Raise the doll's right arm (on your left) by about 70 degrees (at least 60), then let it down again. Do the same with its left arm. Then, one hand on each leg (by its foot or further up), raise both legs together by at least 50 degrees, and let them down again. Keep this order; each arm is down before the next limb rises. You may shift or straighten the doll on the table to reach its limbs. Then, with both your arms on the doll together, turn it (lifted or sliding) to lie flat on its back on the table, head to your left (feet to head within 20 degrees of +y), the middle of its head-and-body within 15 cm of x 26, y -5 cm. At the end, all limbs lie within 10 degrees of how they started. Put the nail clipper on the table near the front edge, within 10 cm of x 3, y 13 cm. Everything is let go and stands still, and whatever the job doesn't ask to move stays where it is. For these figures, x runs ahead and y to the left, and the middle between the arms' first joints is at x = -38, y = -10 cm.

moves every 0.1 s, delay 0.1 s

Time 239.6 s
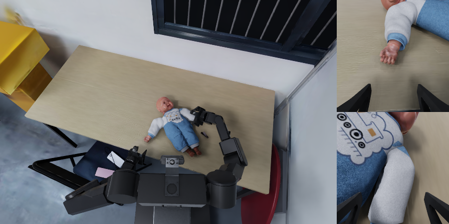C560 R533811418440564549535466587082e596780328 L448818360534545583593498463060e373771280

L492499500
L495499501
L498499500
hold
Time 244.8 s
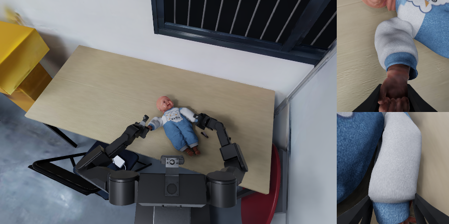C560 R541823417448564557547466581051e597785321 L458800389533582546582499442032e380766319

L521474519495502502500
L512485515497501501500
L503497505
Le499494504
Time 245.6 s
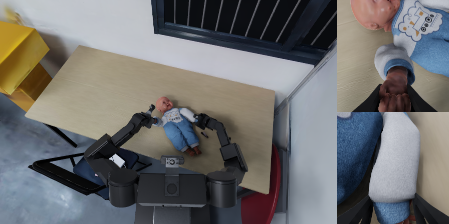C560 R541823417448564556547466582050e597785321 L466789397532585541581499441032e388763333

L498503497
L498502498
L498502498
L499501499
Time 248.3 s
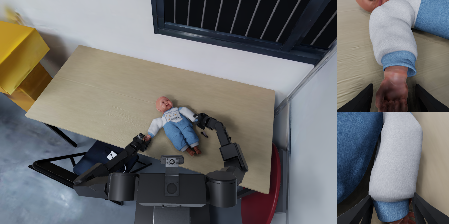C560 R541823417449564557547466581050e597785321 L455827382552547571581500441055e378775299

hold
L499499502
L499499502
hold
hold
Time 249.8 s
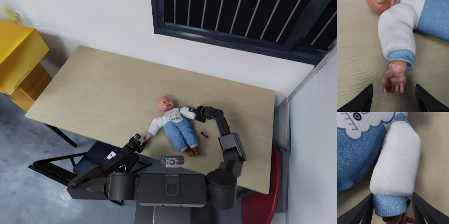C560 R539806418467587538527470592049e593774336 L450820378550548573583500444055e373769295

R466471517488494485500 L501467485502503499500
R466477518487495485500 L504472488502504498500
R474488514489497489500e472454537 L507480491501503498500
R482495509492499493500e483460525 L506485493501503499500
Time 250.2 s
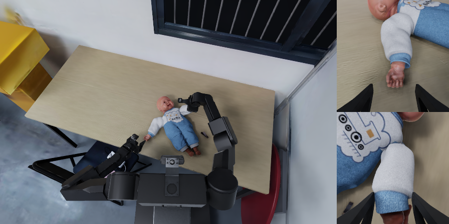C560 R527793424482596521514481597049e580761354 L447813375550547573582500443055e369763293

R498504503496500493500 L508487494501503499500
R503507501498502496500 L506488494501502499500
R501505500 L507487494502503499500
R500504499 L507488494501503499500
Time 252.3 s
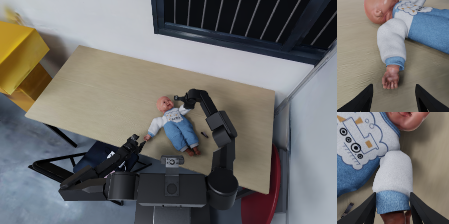C560 R524792426482596522514480597043e580754357 L449810373552546572581500442055e368762292

R541540478511506516500e557534450
R539546477511506513500
R526546479510507517500
R516539484511506519500
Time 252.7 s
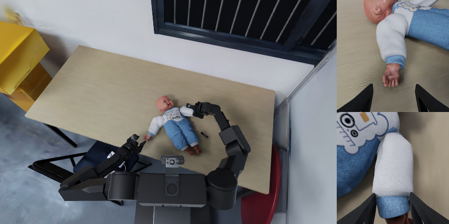C560 R538807421465584541529469590043e597767340 L449810373552546572581500442055e368762292

R511532491510506517500
R512527496508507515500
R510517500506505510527
R512513501503504505528
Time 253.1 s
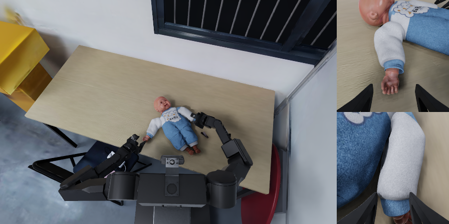C560 R537820417448567553542466584046e601777327 L449810373552546572581500442055e368762292

R514509502500504501518
R513504502500503499500
R511499503
R511499503
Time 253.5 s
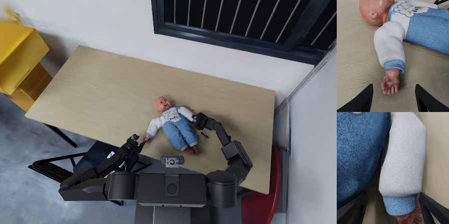C560 R538823416447565555545466583069e601779324 L449810373552546572581500442055e368762292

R511499502
R511499502
R509499502
R506499502
R505499502
R505499502
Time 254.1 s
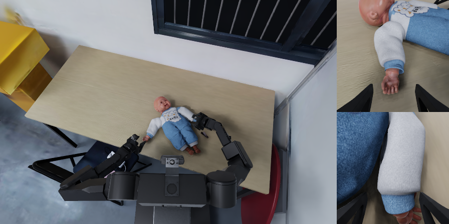C560 R539823417448565556545466582069e601779324 L449810373552546572581500442055e368762292

R505500501
R504500501
hold
hold
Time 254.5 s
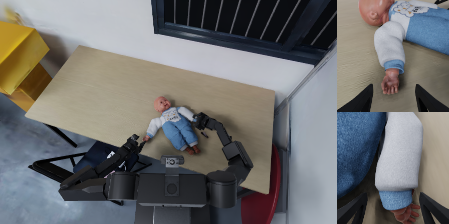C560 R540823417448565556546465582069e601779324 L449810373552546572581500442055e368762292

hold
R500494498 L506499498501503502500
R502489495 L511498496502506504500
R505476488 L526495490505514509500
R505465481 L538492488507519513500
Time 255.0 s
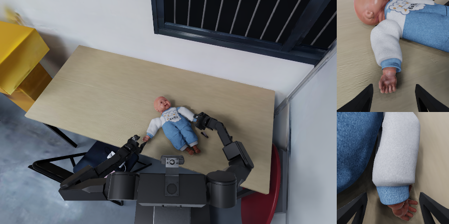C560 R542822416450566556547466582069e603778323 L451810372553549569577506437055e368762293

R504460475502498502500 L546489486506521513500
R503459473502498502500 L550488485507523512500
R503470461501499504500 L555487484507524511500
R502478452501500506500 L554488484507523512500
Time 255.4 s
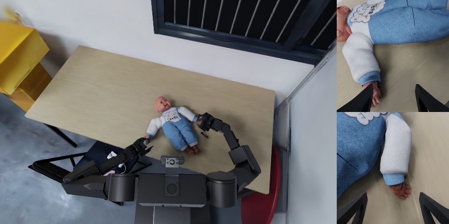C560 R546809407449565557549467581069e610776314 L465808365560557556551527418055e371763301

R503492442499500506494 L554487484508523512500
R501495441499500507494 L554487484507524512500
R500493442500501508493 L554487484507524513500
R500492442500501508500 L554485486509524513500e538519545
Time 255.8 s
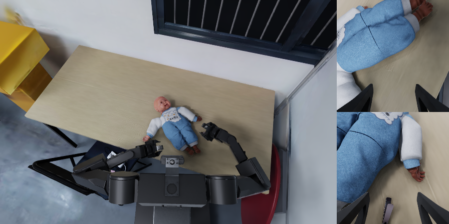C560 R550807388446562558555473579062e618775296 L482806358561567541515542410055e379768315

R500493441499500508495 L555485483508525512496e544518547
R501493443499501507500 L554486483507524511500
R502493443498501507495e510483447 L554488485507524512500
R500493442498501508500 L554492487508524514500
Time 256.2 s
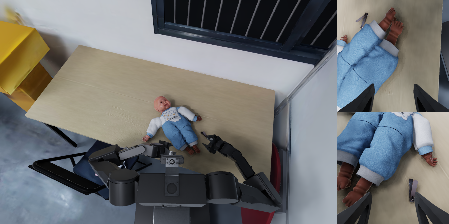C560 R553807367443557559561481577056e624770275 L500802351558577529475550417051e395772332

R498500448499502508495 L551506494506519512500
R497507451499501507500 L545520505504513510500
R491516475499500505500 L528535515501505508500
R487523496 L520538519500500505500
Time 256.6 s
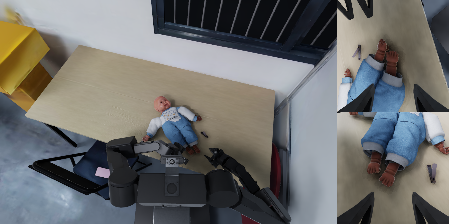C560 R553809348439553560564488576050e624765258 L517802346554581521448552432051e415772348

R486516511501500503500 L510532518499497504500
R490514508 L509525512498497503500
R493508503 L507517506
R494502502 L505512505
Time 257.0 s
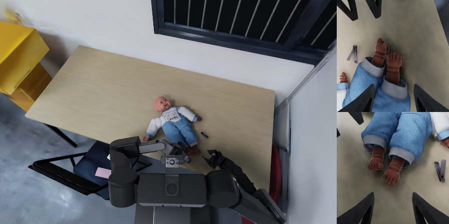C560 R551815349439552560564488576050e622769258 L521810350552582522447551432051e419774349

R494499501 L504509505
R494499501 L504509505
R494499501 L504508505
R494499500 L504508505
R495499500 L503506503
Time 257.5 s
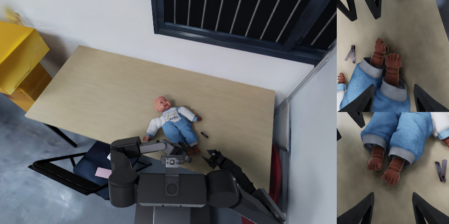C560 R551816349439552560565489576050e621770259 L521811351552583522447550432051e420774348

R496499500 L501504501
R498499501 L501503500
hold
hold
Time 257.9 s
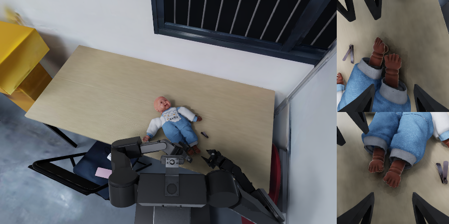C560 R550815350439551560564489576050e621771259 L522812352551583522447550431051e421775349

hold
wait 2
R496505503 L503506502
R493510506 L506512503
R490517511 L511521504
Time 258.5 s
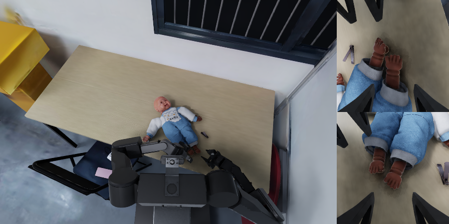C560 R549816350438551560564489576050e620772260 L523813352551583522447550432051e422775348

R490521513 L513527505
R490520513 L512524505
R491517512 L508519505
R492515511 L507514506
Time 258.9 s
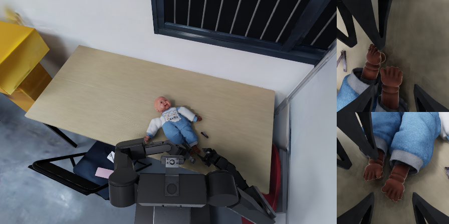C560 R544822355438551560564489576050e615779264 L527822354551583521447550432051e426778348

R492514511 L506513506
R494511508 L505510503
R497509504 L503507502
R500506501 L502504501
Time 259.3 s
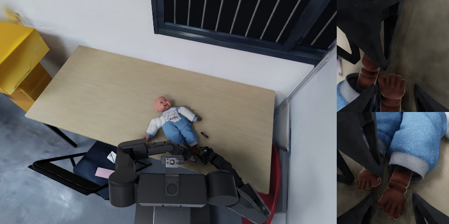C560 R540826359438550560564489576050e612784267 L530826355551584521447550431051e429779348

R502504501
R502502501500500499495 L500500500500500500495
R502502501500500499495 L500501500500500499495
R502502500500500499495 L501501500500500499495
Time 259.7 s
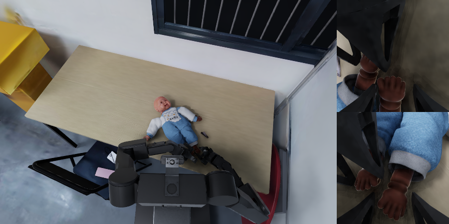C560 R540827359438551560564489576046e612784267 L530827355551583521447550431047e429779348

R502502500499500499495 L499502500500500500495
R501501500499500500495 L499503500500500500495
R501500501500500500495 L500503500500500500495
R501500501500500500495 L499503500500500501495
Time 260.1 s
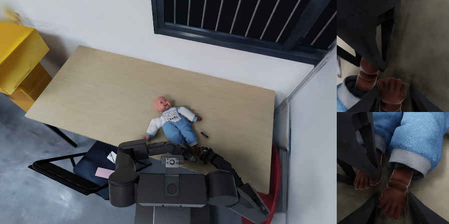C560 R541827359438552560564489576038e612784268 L530827355551583521447550431039e429779348

R501500500500500500495 L499503500500500501495
R501500500500500500495 L500503499500500500495
R501500500500500500495 L500503499500500500495
R501500500500500500495 L498503498499500501495
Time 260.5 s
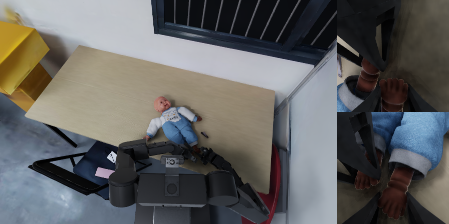C560 R540827359438552559564489576032e612784268 L531827356551583522448551431032e430779348

R501500500500501500495 L498503499499500501495
R501500500500501500495 L499503498499500500495
R500500500500500500495 L499502499499500500495
R500500500500500500508 L498502499500500501495
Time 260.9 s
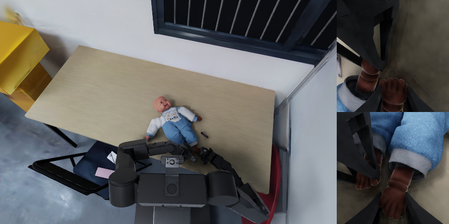C560 R540827359438552559564489576029e612784268 L531828356551583522448551431028e430779348

L498502499500500501495
L499502498499500500508
R501494499499500500500 L500496499497500498500
R500488499497499500500 L501490500494500497500
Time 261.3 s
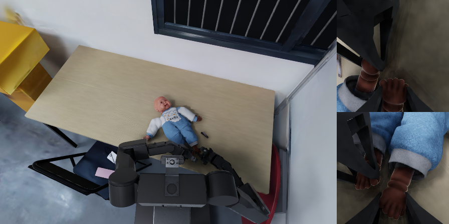C560 R540827359438552559564490576029e612784268 L531828356551583522448550431027e429779348

R498472499494498501500 L501476500487501492500
R498458502493498501500 L501462501483501487500
R494445509495498502500 L498454507483500485500
R489440514496498503500 L494452511483500485500
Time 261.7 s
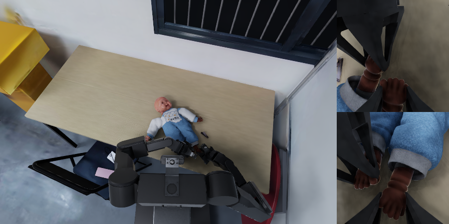C560 R541821357438560550564502576029e614782270 L532820354560580503452539421028e426777349

R486439521498499503500 L491453516483500485500
R485440525498500503500 L491454519484500485500
R484446528496502503500 L488456521484500485500
R482452529495502503500 L485458523483500485500
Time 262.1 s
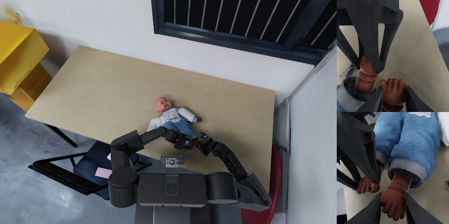C560 R537802363437564543565513575030e615781281 L529805358575564481459522412028e420771351

R479459530495503503500 L482463525484500486500
R480465532495504502500 L481466528485500487500
R484475524496503502500 L484474525490500491500
R489484518498502501500 L487481522495499494500e496494502
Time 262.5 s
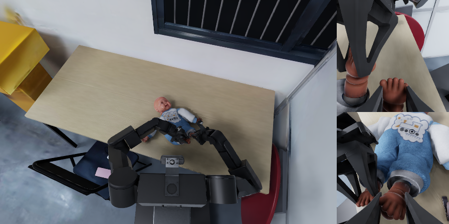C560 R530788373437567540568522570030e609784298 L524794363584541464459505409028e416767352

R495494508 L492487516499498497500e497497500
R499496505e502495507 L496491513501497498500
R500498503e504496503 L498493509502498499500
R500498502 L498492509
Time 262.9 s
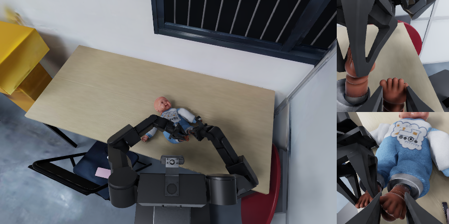C560 R528785377437567540569524569029e607785304 L522791366585536462459502409028e416766352

R501498501 L498492509502498500500
R502498501 L498492509502498500500
R502498501 L498495506
R502498501 L498495505
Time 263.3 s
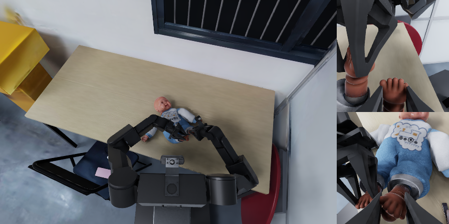C560 R528785377437567540569524569029e607785304 L522791367585536463459502409028e416766352

L498496504
L498496503
L498497502
L499498501
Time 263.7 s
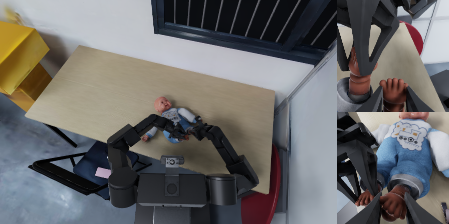C560 R528785377437567540569523569029e607784304 L521790368586536464460503408028e416766352

hold
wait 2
R502503495501499500500 L503503495504500502500
R505507491503499500500 L505506491506500504500
R512519479505497500500 L511517481513501509500
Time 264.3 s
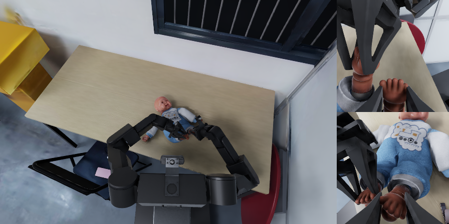C560 R529785377437566541568522569029e609784303 L522790369586539466462505408028e415766352

R517528469507496499500 L515526473517502512500
R519538464507496498500 L518532467519502513500
R517539466508497497500 L520537465519503514500
R515544470507498497500 L518541468519502515500
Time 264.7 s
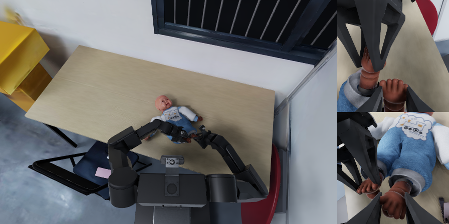C560 R535795369435560546565512575029e615781288 L526798364578560481461523411028e417769351

R514548474507499498500 L515539475520502514500
R512553478506500498500 L512538480520501513500
R511558480505501497500 L511539482519501513500
R507555486504502497500 L509535485517502512500
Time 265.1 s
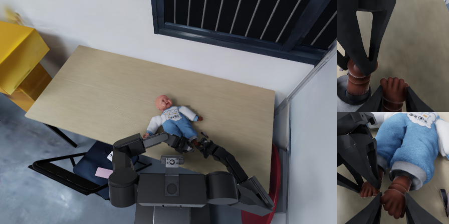C560 R539809362435553555562496578029e616780274 L529816358563578504455540420028e423776349

R504553489502503498500 L506532487515502511500
R502541493500503499517 L505521488509502507517e513513493
R503533493498502499517 L506511488505503503517
R501520493498501499511 L508504489501503500511
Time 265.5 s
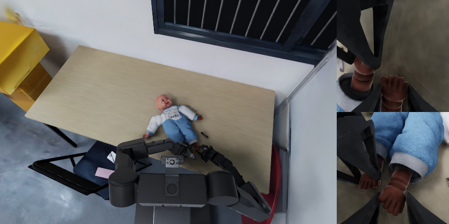C560 R541822361437550560563488576039e613783269 L529826359551583522449549429038e428779347

R497513492497501500500 L509501487499503499500
R496509492 L509500488498502499500
R496509492 L509501488498503499500
R496509492 L510501487498503499500
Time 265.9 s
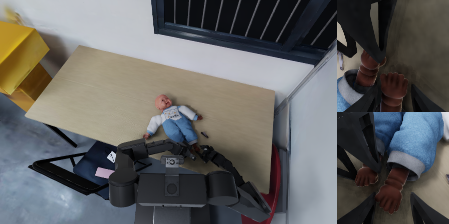C560 R541824361438550561564487576045e613783269 L528826359550583523449550430044e428780347

R496509492 L509501488
R497508493 L509500489
R499505496 L506501492
R499503498 L503500496
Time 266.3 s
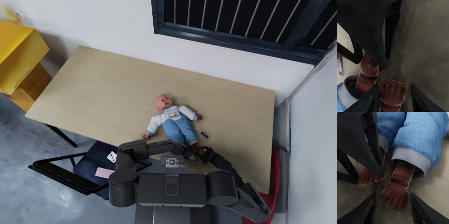C560 R541826359438551560564489576045e612783268 L530826357551583521448550431044e429780347

R500501499 L501500498
hold
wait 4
R503496497 L498495498
R506492494 L496489498
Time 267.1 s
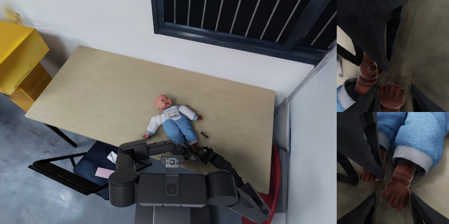C560 R541827359438551560564489576045e613783267 L531827356551584521448549430044e430780347

R515480486 L490474496
R522467481 L486459494
R524462481503500495500 L482450496503501497500
R517463482503500494500 L478449502504499498500
